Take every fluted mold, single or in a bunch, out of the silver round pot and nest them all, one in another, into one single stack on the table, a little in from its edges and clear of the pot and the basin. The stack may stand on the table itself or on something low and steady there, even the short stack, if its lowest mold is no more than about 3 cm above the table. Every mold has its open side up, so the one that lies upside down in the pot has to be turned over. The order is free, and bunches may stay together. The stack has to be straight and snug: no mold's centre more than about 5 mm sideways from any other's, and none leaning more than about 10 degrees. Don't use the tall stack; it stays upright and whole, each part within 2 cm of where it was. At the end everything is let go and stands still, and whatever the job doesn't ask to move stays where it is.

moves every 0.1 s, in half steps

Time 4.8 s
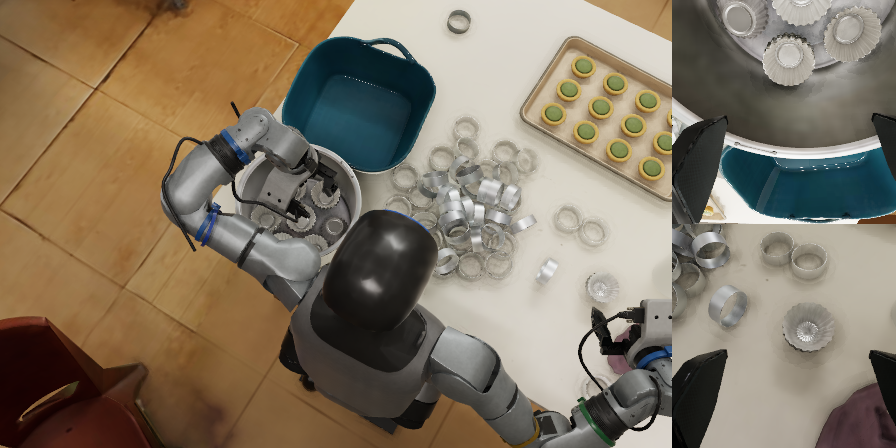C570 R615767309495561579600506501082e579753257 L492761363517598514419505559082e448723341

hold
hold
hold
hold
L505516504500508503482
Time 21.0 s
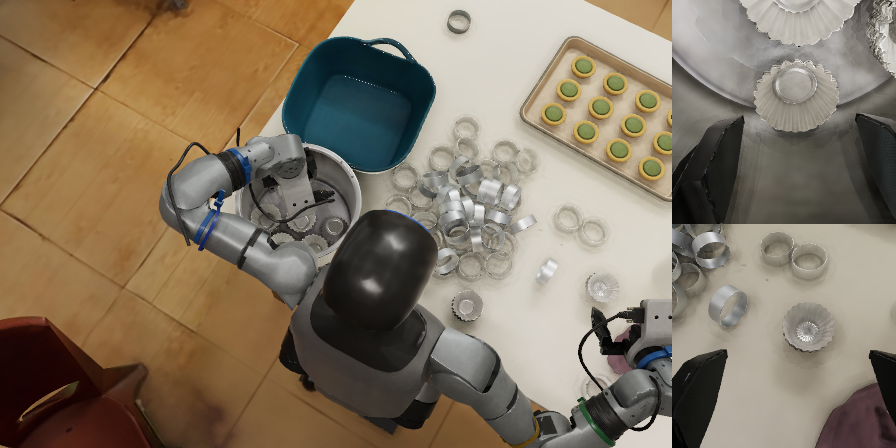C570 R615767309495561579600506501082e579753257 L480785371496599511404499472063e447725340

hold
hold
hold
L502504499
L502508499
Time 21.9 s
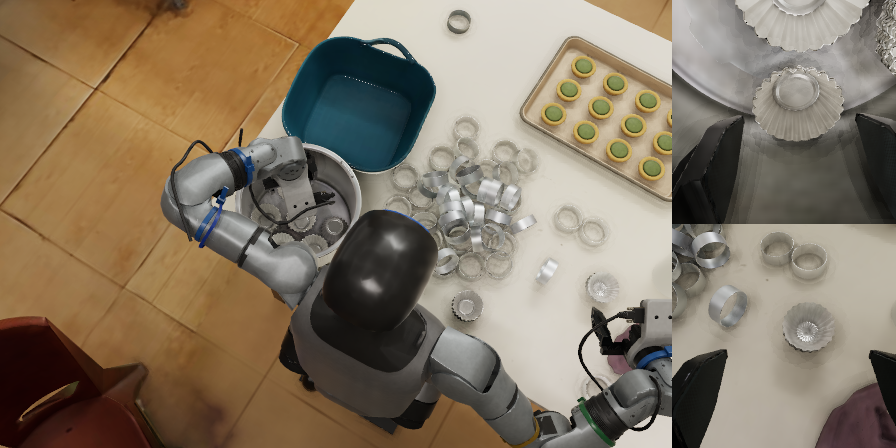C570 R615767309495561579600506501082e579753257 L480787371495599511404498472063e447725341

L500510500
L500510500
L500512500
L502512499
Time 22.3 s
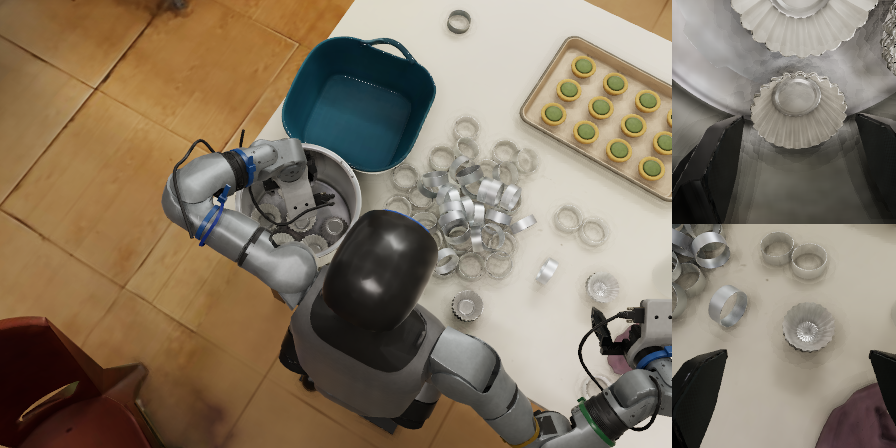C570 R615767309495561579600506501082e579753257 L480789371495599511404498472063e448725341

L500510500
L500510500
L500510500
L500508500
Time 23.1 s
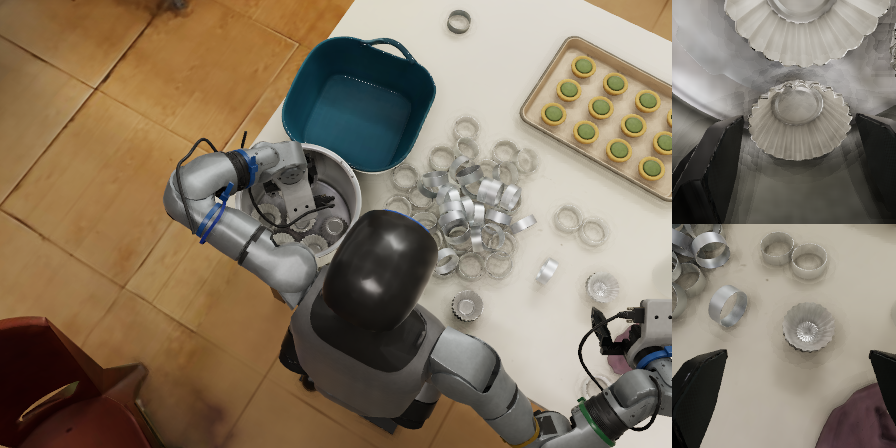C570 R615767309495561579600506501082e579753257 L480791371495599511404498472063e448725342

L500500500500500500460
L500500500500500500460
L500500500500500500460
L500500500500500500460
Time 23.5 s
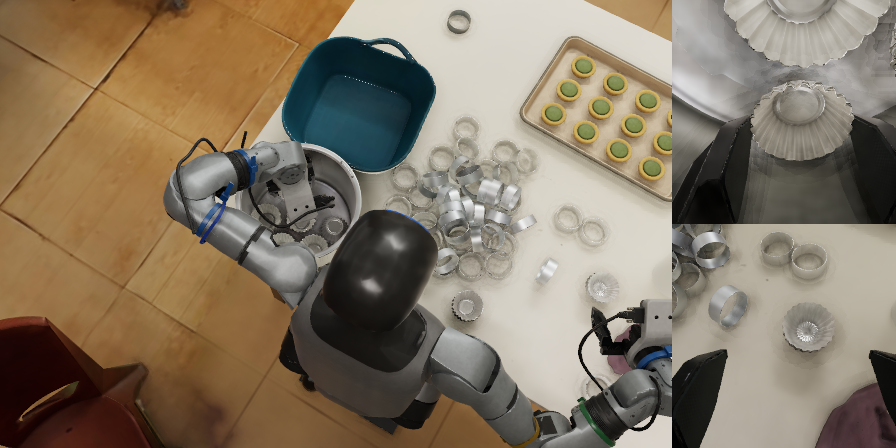C570 R615767309495561579600506501082e579753257 L480791371495599511404498472053e448725342

L500500500500500500460
L500480500
L502458499
L523424494501508492490
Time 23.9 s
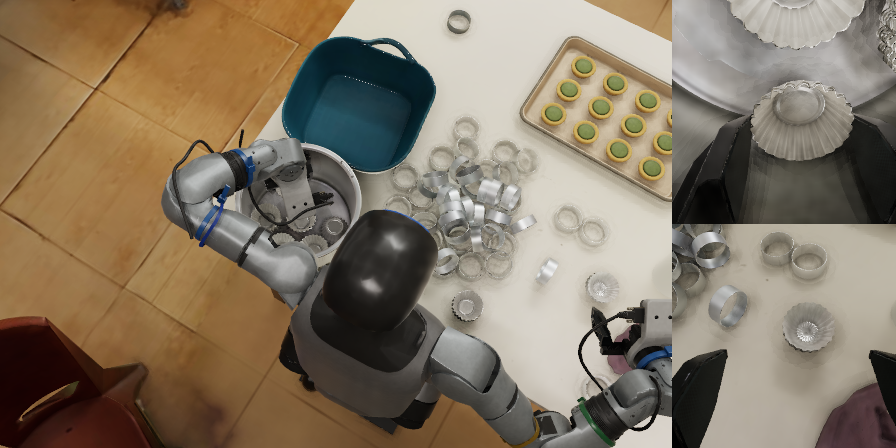C570 R615767309495561579600506501082e579753257 L480787372494599512404498471053e447725341

L543406485500516486490
L568392472501528477490
L585386461502534472490
L596388453502538472490
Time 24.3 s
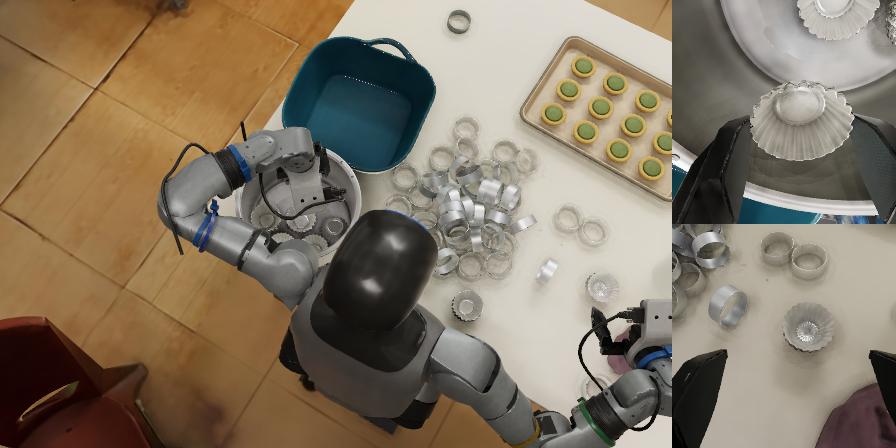C570 R615767309495561579600506501082e579753257 L491769368508599514401510487053e447724340

L601392449500540476490
L614412450497538485490
L623428456494534495490
L635456459493526500490
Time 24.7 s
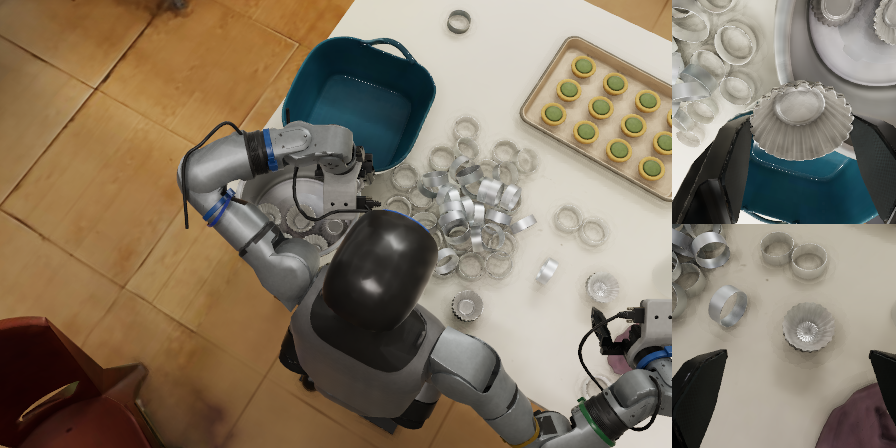C570 R615767309495561579600506501082e579753257 L511756360515598510402513512053e458714347

L641474465492520503490
L641492460495514503490
L640502459495510503490
L634510448496508501490
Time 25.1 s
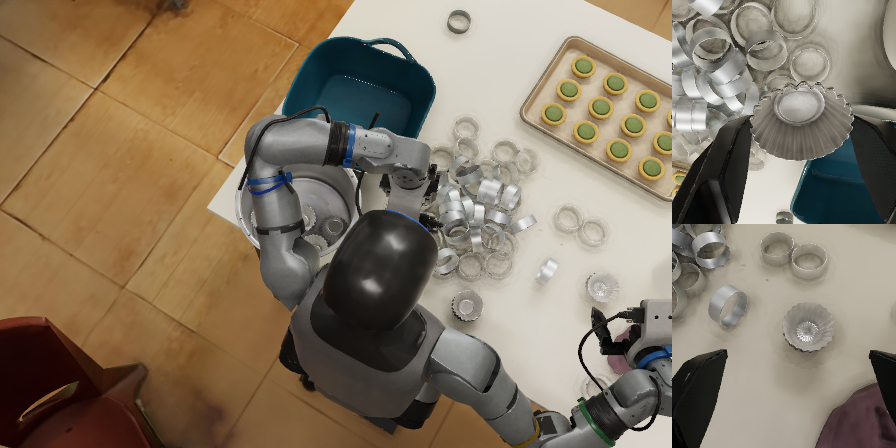C570 R615767309495561579600506501082e579753257 L535757352508599507404506526053e484706352

L632514445497506500490
L620522431497506500490
L610526421497506500490
L582538408496506501490
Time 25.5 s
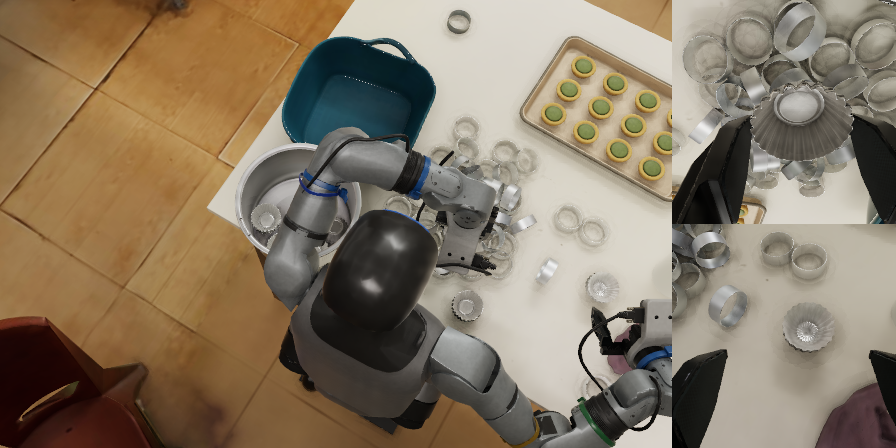C570 R615767309495561579600506501082e579753257 L554764338504600507406502535053e508708347

L560546400495506503490
L530548411495504503490
L516546421495502503490
L507534447497500502490
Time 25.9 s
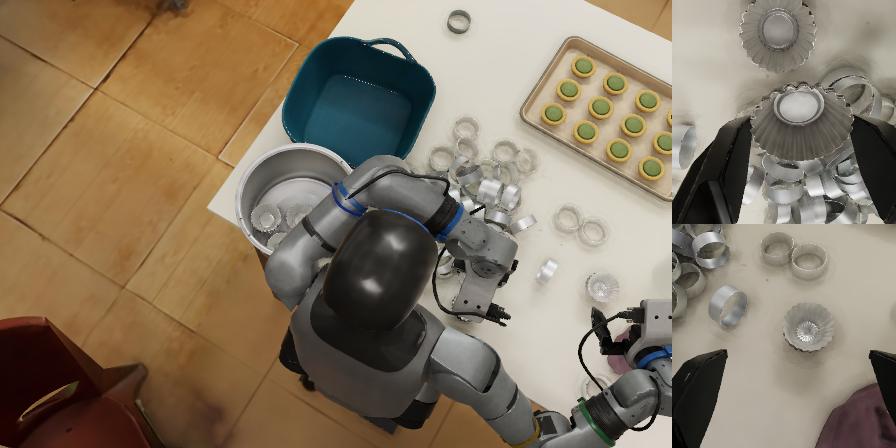C570 R615767309495561579600506501082e579753257 L559774322501600505408498540053e519712340

L501528460497500502490
L503510483
L504500495
L504494499
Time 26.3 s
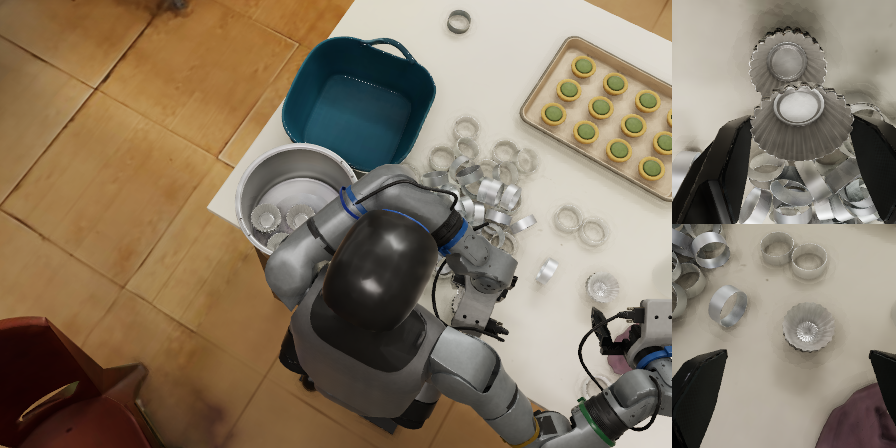C570 R615767309495561579600506501082e579753257 L559777318500600505409498541053e522714337

L503494500
L503494500
L504494502
L504494502
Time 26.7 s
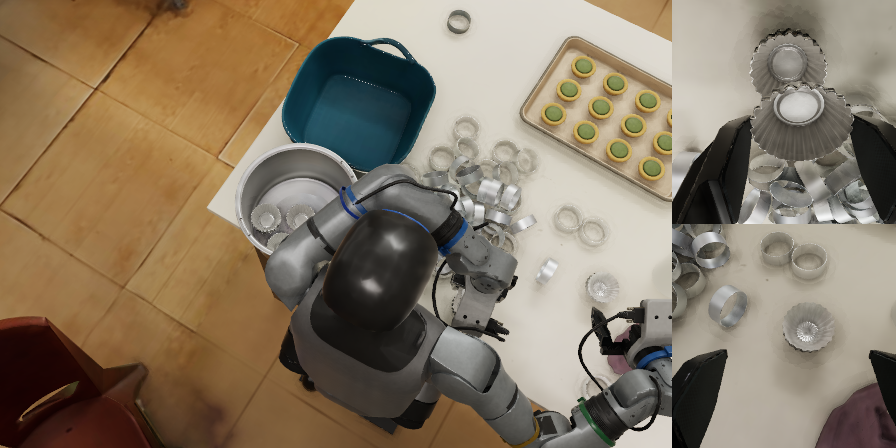C570 R615767309495561579600506501082e579753257 L559777318500600504408498540053e522714337

L504494502
L501496502
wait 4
L499512488498502501490
L500526476500504503490
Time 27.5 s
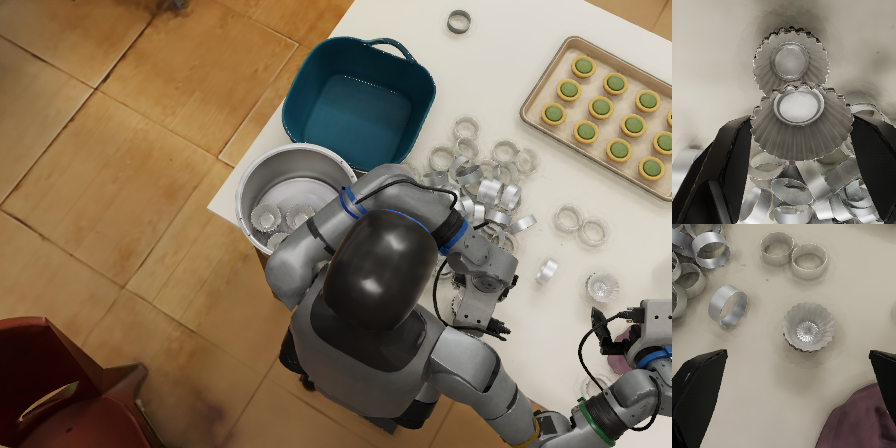C570 R615767309495561579600506501082e579753257 L560777317500600504409498540053e522714337

L498538477
L498544487
L499538498
L497534500
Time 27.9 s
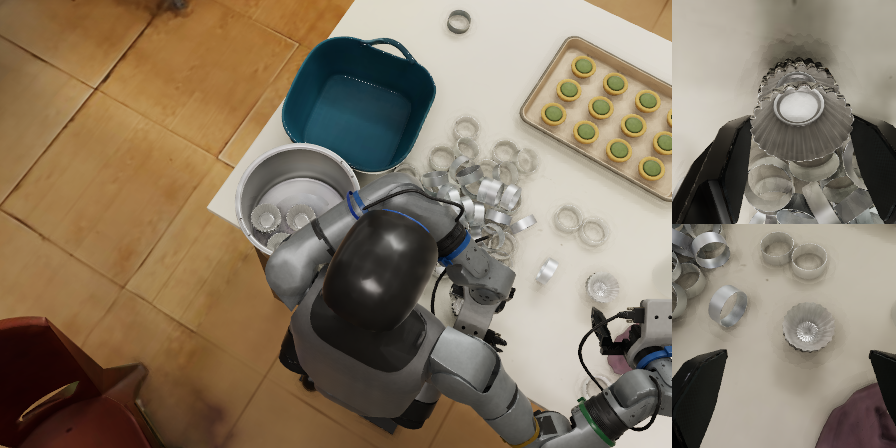C570 R615767309495561579600506501082e579753257 L559783314499600503409498541053e524717335

L498522501
L500514503
L501508502
L500508500
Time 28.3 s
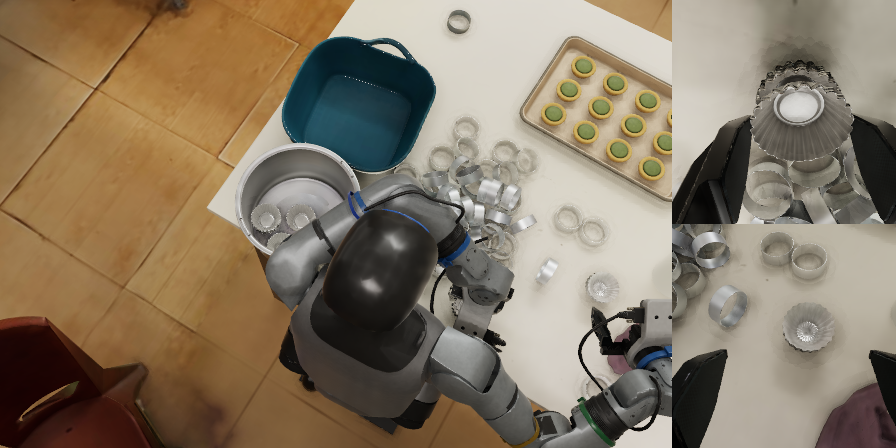C570 R615767309495561579600506501082e579753257 L559784314499600503409498540053e525718335

L500506500
L498508501
L500504500
hold
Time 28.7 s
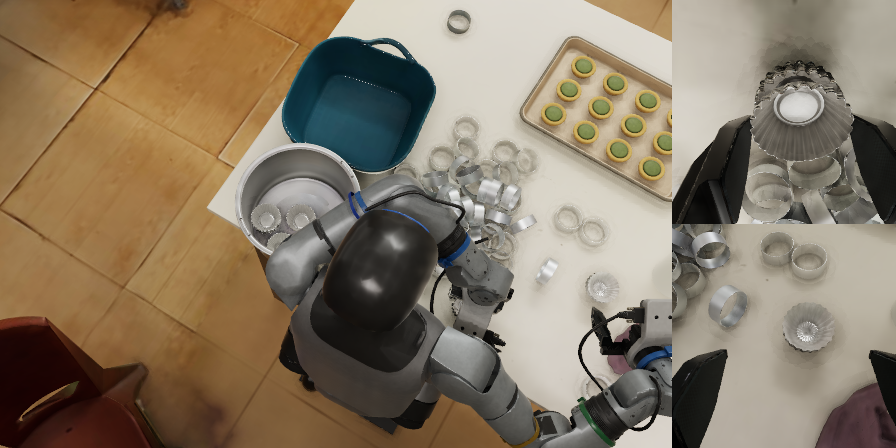C570 R615767309495561579600506501082e579753257 L559785315499600503409498541053e525718335

hold
hold
L500502500498500501514
L500500500498500501512
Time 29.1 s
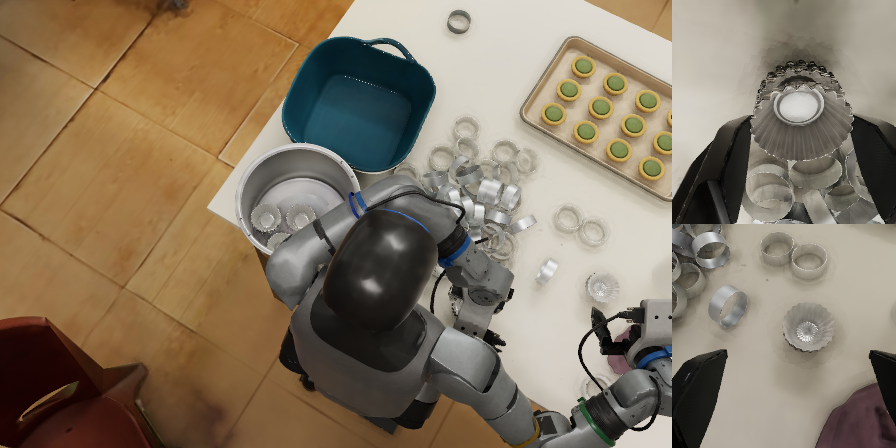C570 R615767309495561579600506501082e579753257 L559785315499600503409498540058e525719336

L500500500500500500510
hold
hold
hold
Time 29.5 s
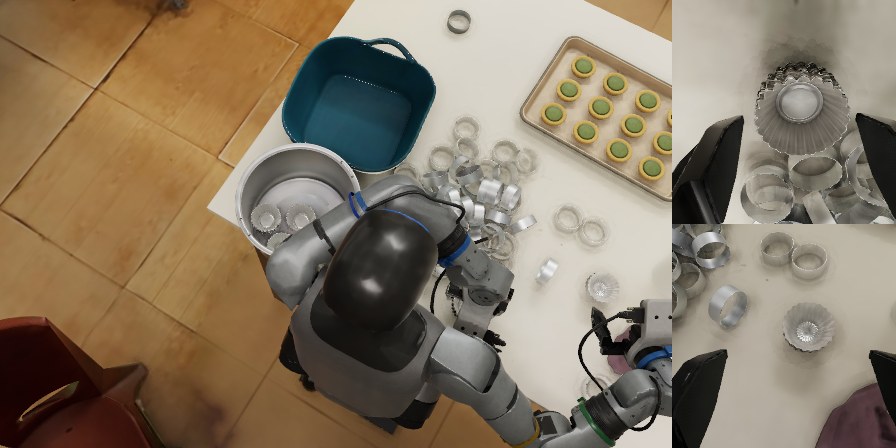C570 R615767309495561579600506501082e579753257 L559785314499600503409498541064e525718336

L498480501
L500460500
L504434524499502498500
L509420548498504497500
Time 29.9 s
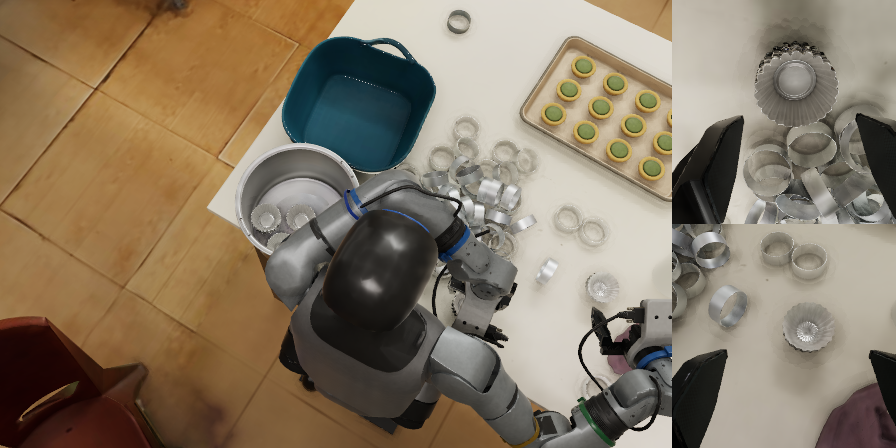C570 R615767309495561579600506501082e579753257 L560778318500600504409498541064e522715337

L503414581498506497500
L494414597499510496500
L467422606500514497500
L443432603499516498500
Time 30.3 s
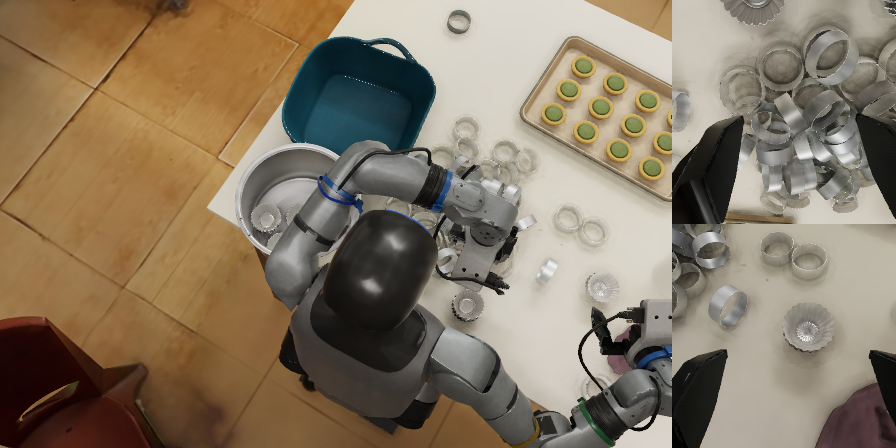C570 R615767309495561579600506501082e579753257 L557764335502600503410501544064e511710346

L413454592498518501500
L396470582495518503500
L382484568495518503500
L377490561494518502500e385494517
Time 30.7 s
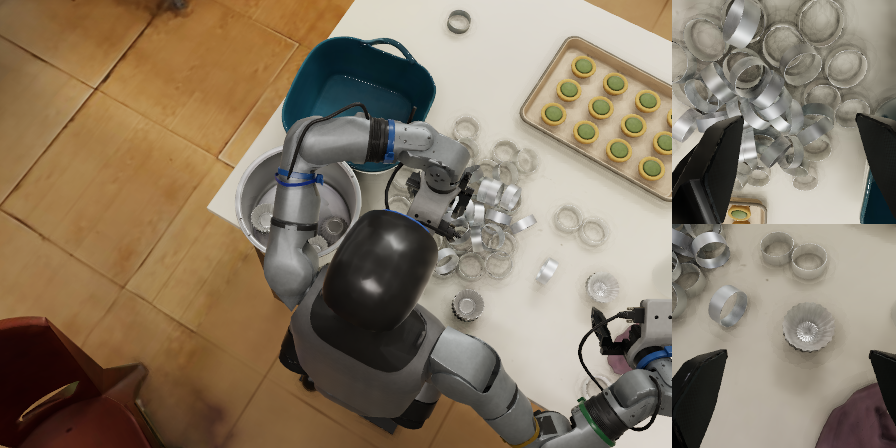C570 R615767309495561579600506501082e579753257 L539757351503600500413503550064e492709354

L371498549494518499500e380496503
L367502539494516499500
L363512527492514499500
L363518520494514499500
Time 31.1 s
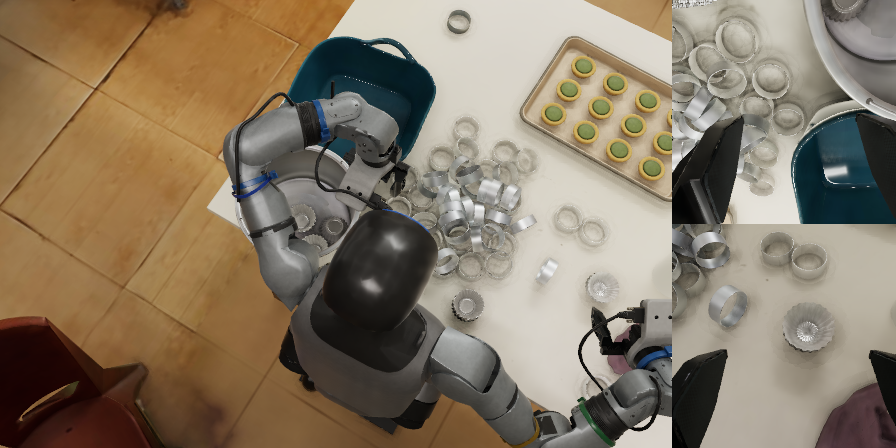C570 R615767309495561579600506501082e579753257 L516757359506600496416507554064e470711354

L366538508491512504500
L368554499490512510500
L392580488485508520500
L410598482482506527500
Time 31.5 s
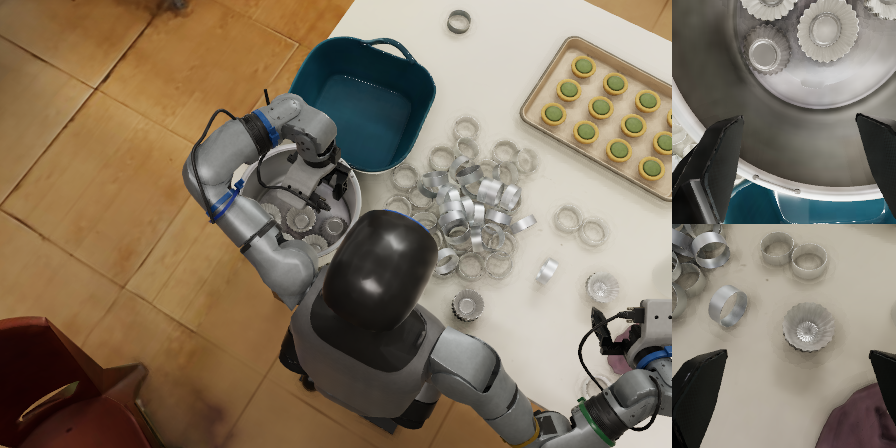C570 R615767309495561579600506501082e579753257 L494767359500599489417506555064e456719349

L438600477482504527500
L455590480484502523500
L474566484490500517500e513508515
L485550489494500512500
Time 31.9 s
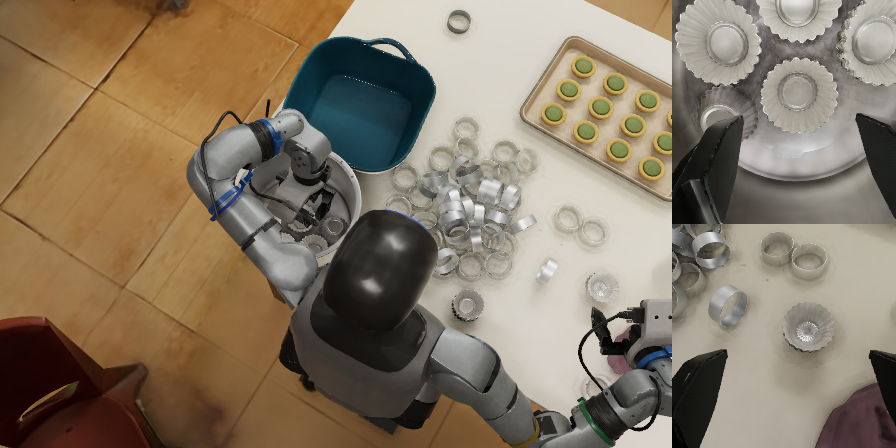C570 R615767309495561579600506501082e579753257 L486782356487597480417500555064e457722351

L490528492496500505500
L495514493
L498504494
L500502493
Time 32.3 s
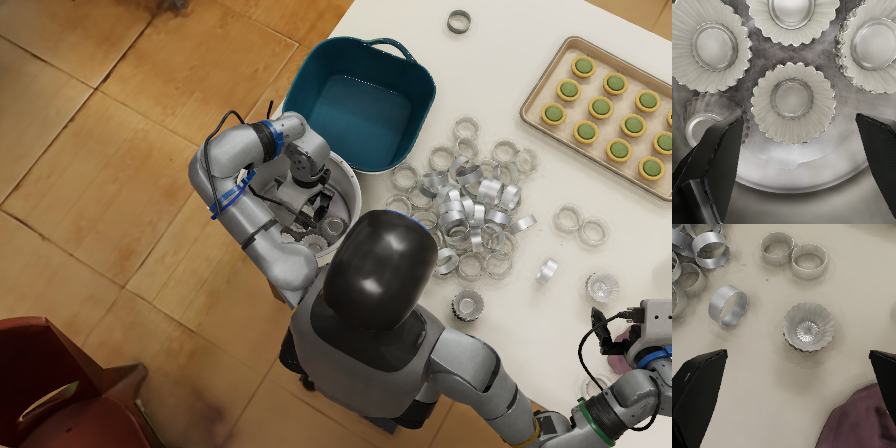C570 R615767309495561579600506501082e579753257 L486784356486597480417499555064e458723351

L500502493
L500502493
L500502493
L499502496
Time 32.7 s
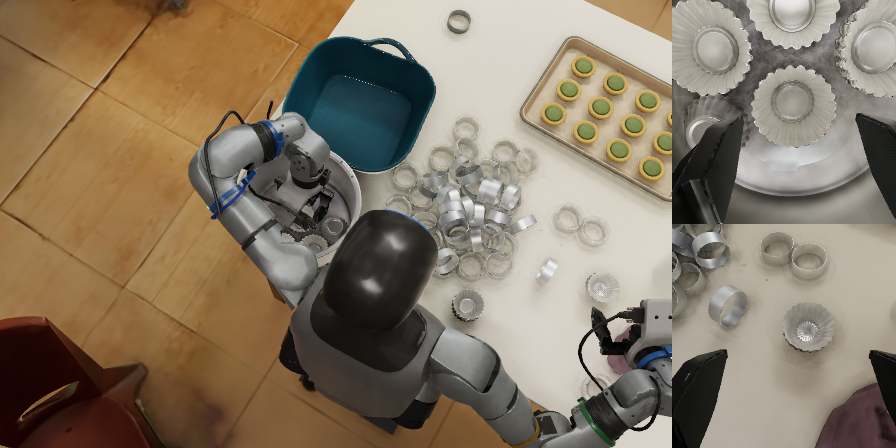C570 R615767309495561579600506501082e579753257 L485785356486597479417499555064e458723352

hold
hold
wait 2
L502504499
L500508497
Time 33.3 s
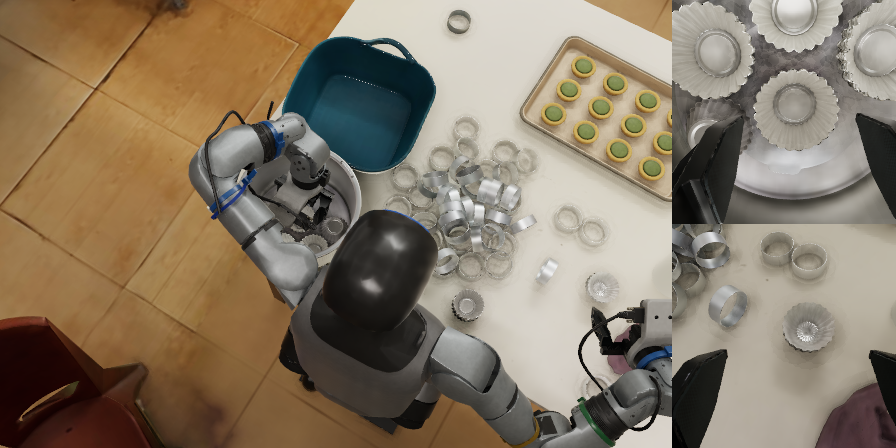C570 R615767309495561579600506501082e579753257 L485785355486597478417500556064e458723352

L500510497
L502510499
L503510500
L503508500
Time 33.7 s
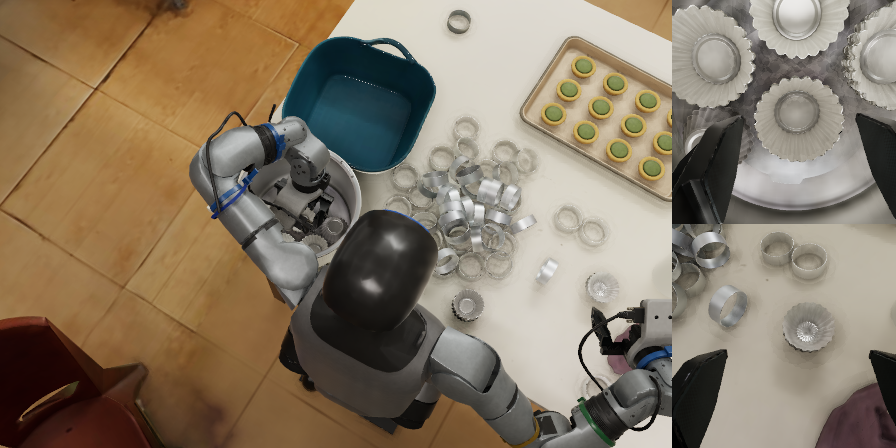C570 R615767309495561579600506501082e579753257 L485787354485596478417500555064e458723352

L502508503
L502510503
L502512503
L502512503
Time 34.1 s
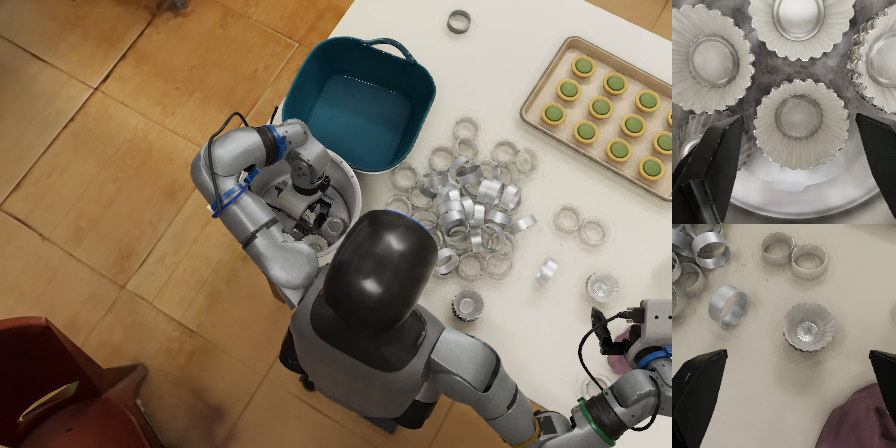C570 R615767309495561579600506501082e579753257 L485789354485596478417500556064e458724352

L502508503
L502508503
L502508503
L502506503
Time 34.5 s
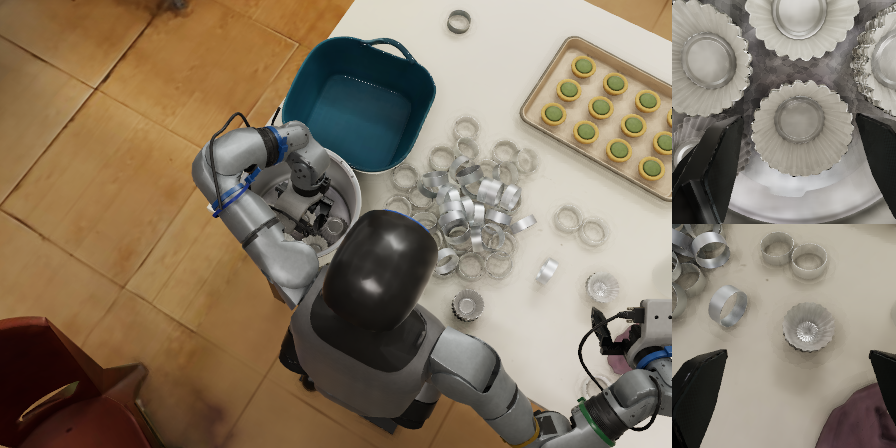C570 R615767309495561579600506501082e579753257 L485790354485596478417500556064e458725353

L502502503
L502500503
hold
hold
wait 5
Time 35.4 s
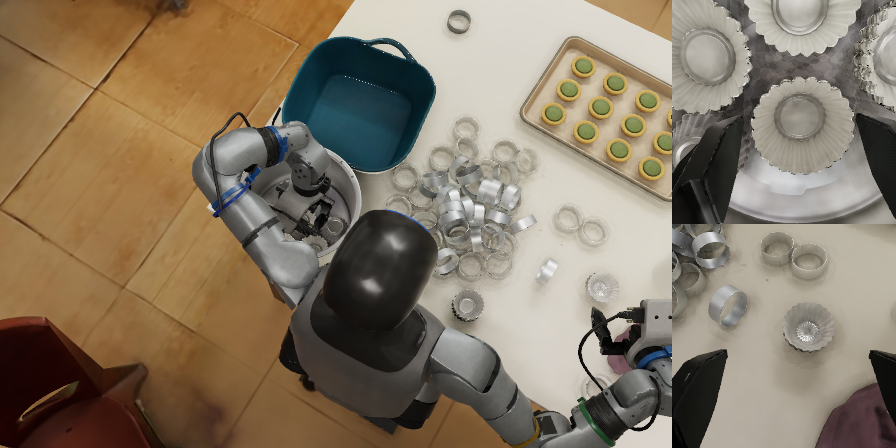C570 R615767309495561579600506501082e579753257 L486791355486597479417500556064e459725353

L500500500500500503460
L500500500501500502460
L500500500500498500460
L500500500500498500460
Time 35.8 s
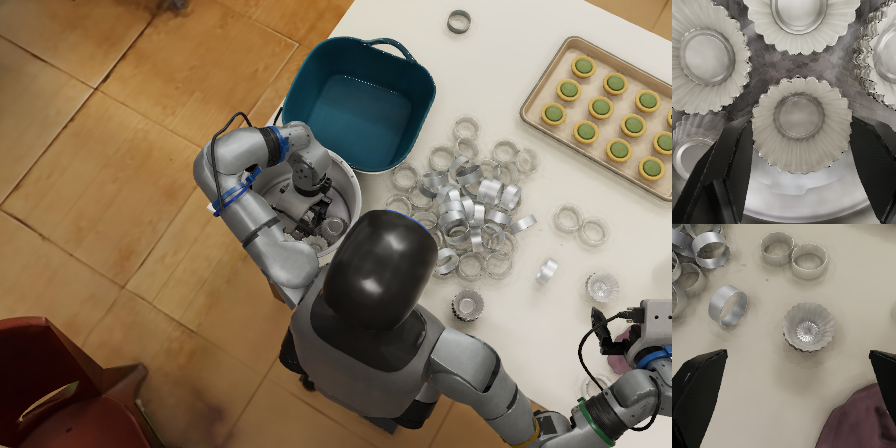C570 R615767309495561579600506501082e579753257 L486791355485597479417499556050e459725353

L498500501500498500460
L498500501500500500460
L500480500
L501460502
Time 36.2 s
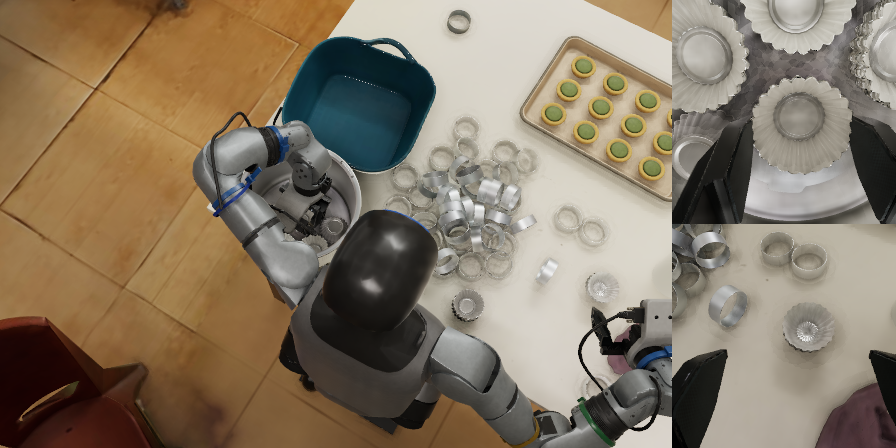C570 R615767309495561579600506501082e579753257 L485789355484597480417498556050e459724353

L516426506499500496490
L530406508499502491490
L553386509499502484490
L568380506499502481490
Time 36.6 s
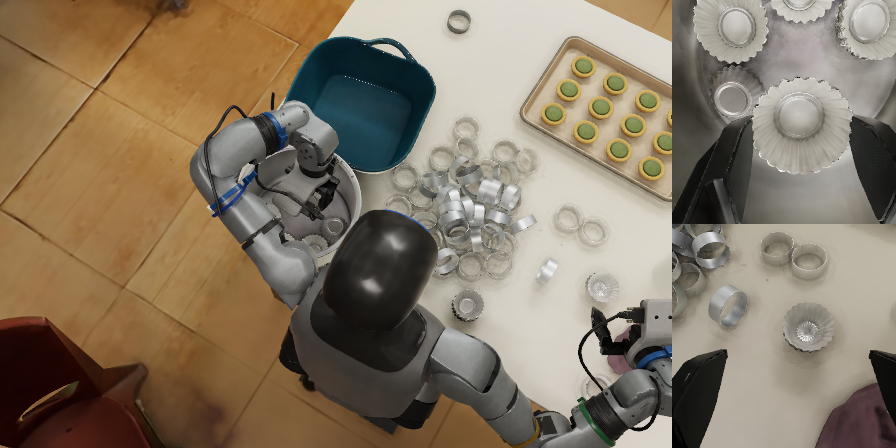C570 R615767309495561579600506501082e579753257 L491773358489598484418500557050e460718351

L588384497499500481490
L598392490499494481490
L618420484499486488490
L633444481498482494490e604436498
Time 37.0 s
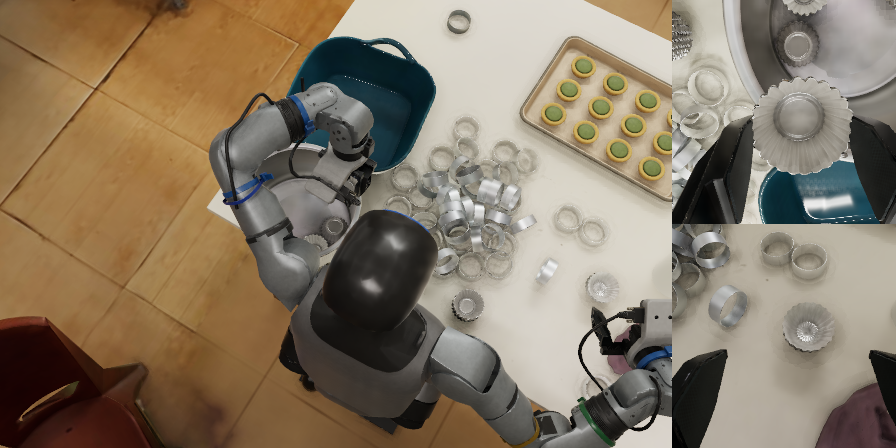C570 R615767309495561579600506501082e579753257 L508757357495599485417504556050e471709352

L645480477496480498490e624450499
L646500479498476497490
L641520472497474495490
L643526464497476495490
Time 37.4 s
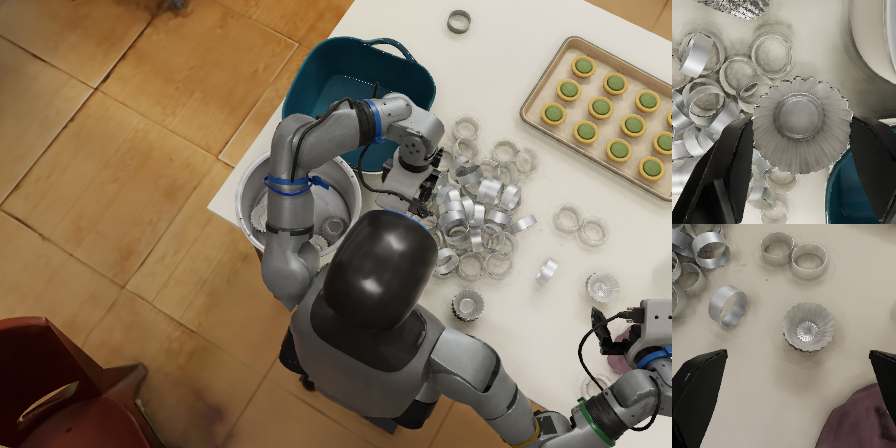C570 R615767309495561579600506501082e579753257 L532759352493599485412501548050e493704351

L633528442495480493490
L624528426497482495490
L602530409495484496490
L590534401493484497490
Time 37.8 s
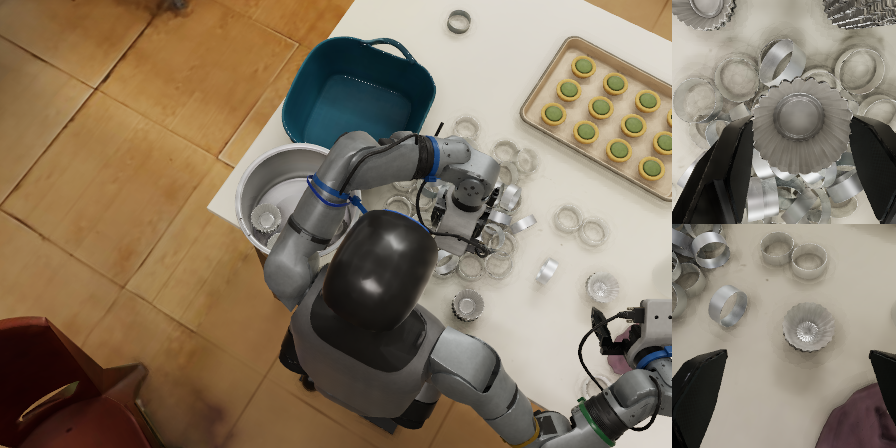C570 R615767309495561579600506501082e579753257 L551767338492598483409499542050e511708345

L562530408493486500490
L544528413493488500490
L529518436493488500490
L519512450494492499490
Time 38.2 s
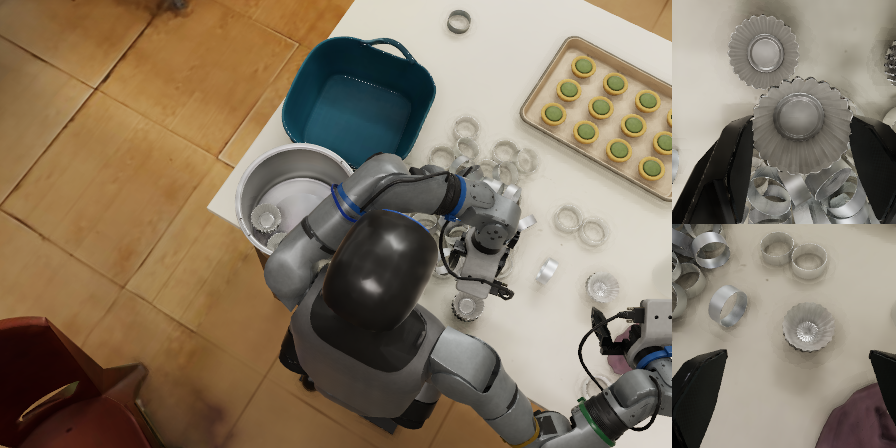C570 R615767309495561579600506501082e579753257 L557773324489597480407498537050e519711339

L514500475498494497490
L510494490
L509490499
L509490499
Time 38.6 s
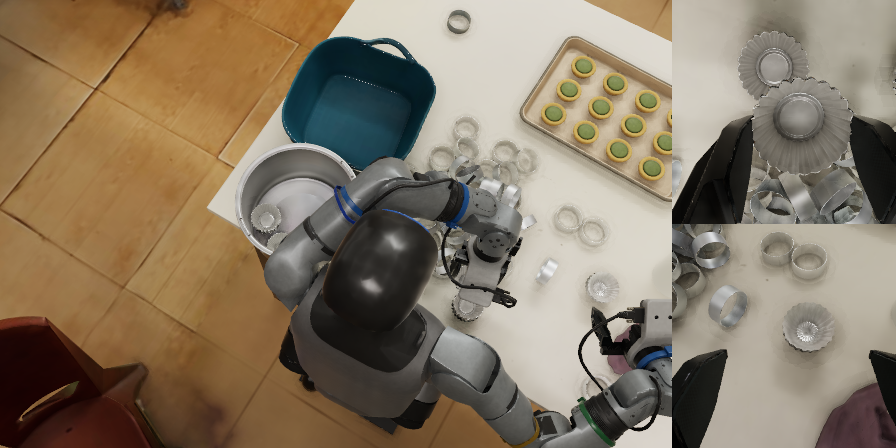C570 R615767309495561579600506501082e579753257 L557774322489597479407497535050e520711338

L510490500
L510490500
L508492501
L504494499
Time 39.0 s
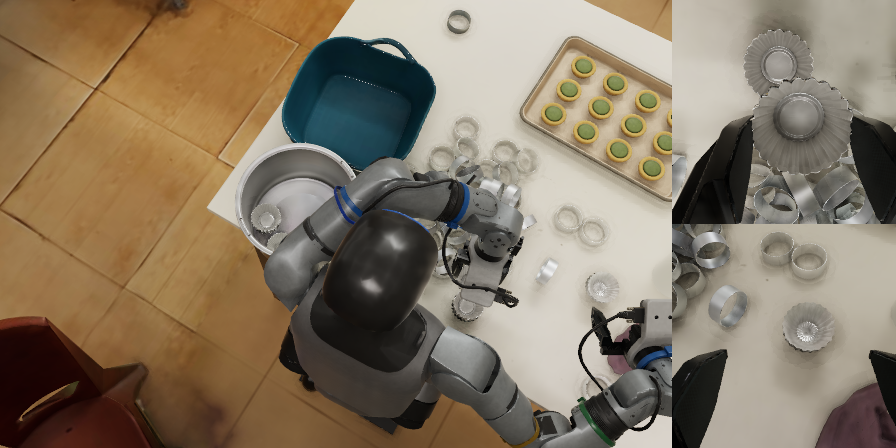C570 R615767309495561579600506501082e579753257 L558773321491597479406499535050e520711337

L503496500
hold
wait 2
L502508486498500501490
L504518471497502502490
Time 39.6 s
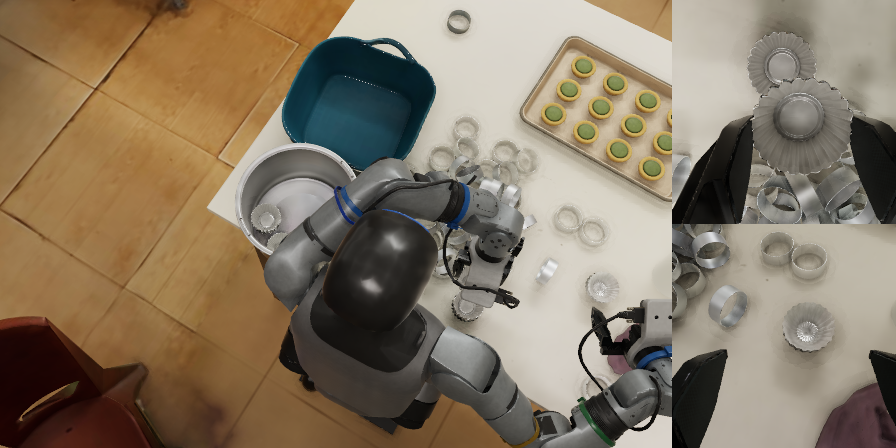C570 R615767309495561579600506501082e579753257 L559774320491597479407499535050e521711337

L504530461
L501538460498502504490
L498542472
L496544483
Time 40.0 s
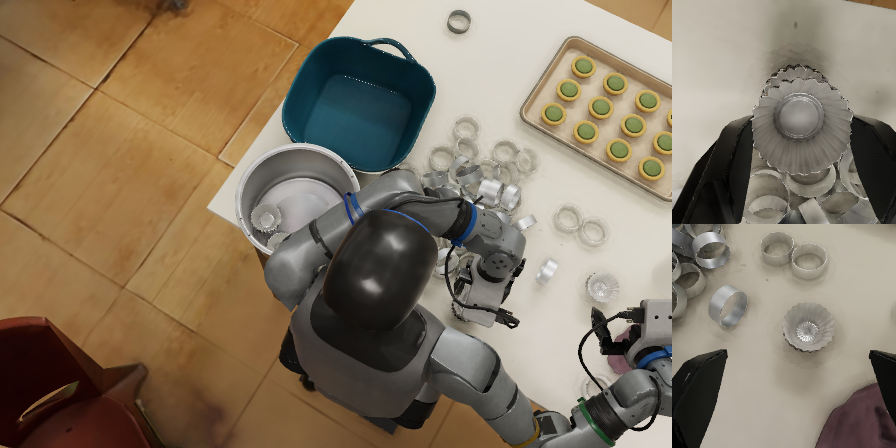C570 R615767309495561579600506501082e579753257 L559779314490597478407499537050e523714334

L498534497
L498532504
L497520507
L496514505
